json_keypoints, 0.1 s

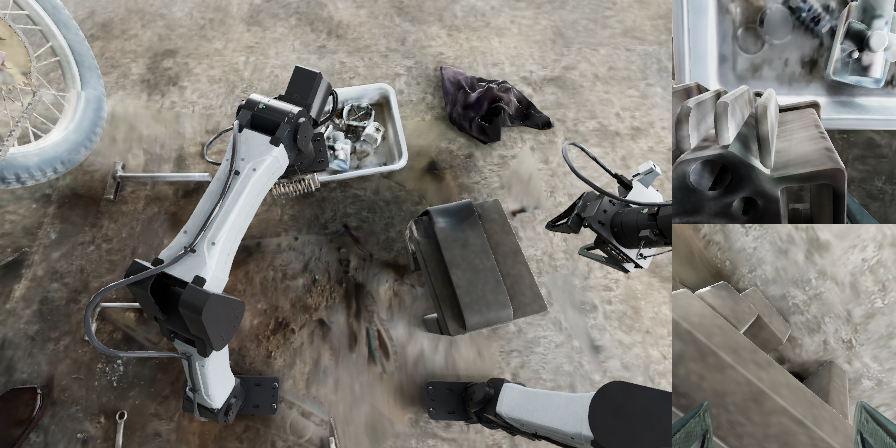R 293 -366 217, 13 20 -97, -57 -79 -24, 69. L 460 101 168, 30 5 -95, 18 -98 1, 39. Camera 157 3 726, 30 5 -95, 1 -100 -5
{"right": {"points": [276.8, -390.3, 333.2, 318.0, -331.1, 227.4, 267.3, -401.5, 206.0]}, "left": {"points": [424.5, 94.7, 282.1, 465.9, 71.5, 167.9, 455.1, 129.8, 167.5]}}

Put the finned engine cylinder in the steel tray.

{"right": {"points": [289.2, -411.6, 312.1, 330.2, -348.9, 209.2, 270.3, -404.3, 186.4]}, "left": {"points": [462.3, 95.2, 271.3, 505.9, 87.7, 159.3, 504.9, 107.7, 159.4]}}
